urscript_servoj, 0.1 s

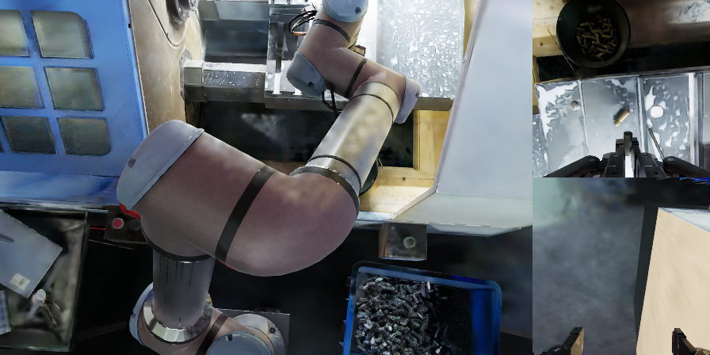R joints 46 -126 110 -95 -70 -41, 376 -438 735, 48 0 -88, -2 100 -1, 87. L joints 65 -61 98 -134 -87 -18, 654 235 368, 15 -2 -99, 11 99 0, 9. Camera 146 307 1351, 22 6 -97, 7 -100 -5
servoj([0.7997, -2.2051, 1.9276, -1.6555, -1.2301, -0.7164]) # right
rq_move(1) # right
servoj([1.1277, -1.0640, 1.7077, -2.3458, -1.5224, -0.3222]) # left
rq_move(229) # left

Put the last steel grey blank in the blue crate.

servoj([1.1279, -1.0694, 1.7048, -2.3434, -1.5241, -0.3222]) # left
rq_move(255) # left
